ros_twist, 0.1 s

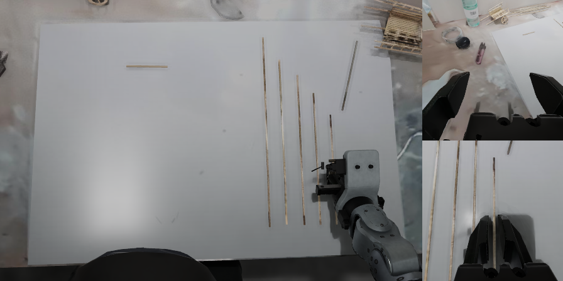R 219 -299 13, 61 3 -79, 5 -100 0, 11. L 156 281 181, 77 -30 -57, -34 -94 3, 82. Camera 143 13 848, 14 -12 -98, 2 -99 12

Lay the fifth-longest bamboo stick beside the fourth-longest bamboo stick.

right_twist: {linear: {x: -0.002, y: 0.009, z: 0.029}, angular: {x: 0.00, y: 0.02, z: -0.04}}
right_gripper: {position: 0.011}
left_twist: {linear: {x: 0.000, y: 0.000, z: 0.000}, angular: {x: 0.00, y: 0.00, z: 0.00}}
left_gripper: {position: 0.082}
